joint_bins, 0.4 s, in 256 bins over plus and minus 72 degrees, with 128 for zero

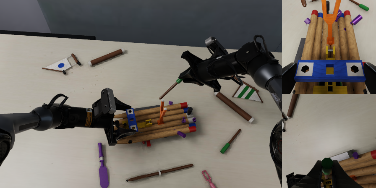R joints 12 112 -85 45 56 3, 436 -126 181, 28 59 -76, -23 -72 -65, 12. L joints -21 102 -42 79 -50 -40, 309 43 94, 27 -83 -50, -95 -31 0, 83. Camera -8 -31 734, 55 6 -83, 10 -99 0

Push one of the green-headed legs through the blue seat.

143 132 113 122 132 99 0 128 128 128 128 128 128 112
